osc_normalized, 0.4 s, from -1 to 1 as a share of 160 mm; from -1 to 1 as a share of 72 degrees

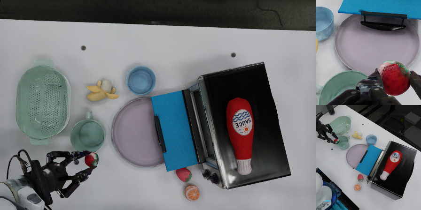R 357 215 181, 21 -59 -78, -94 -35 1, 37. Camera 499 32 1044, 5 -3 -100, 2 -100 4

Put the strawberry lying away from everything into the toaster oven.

[0.242, -0.647, 0.054, -0.051, -0.018, -0.038, 1.00]
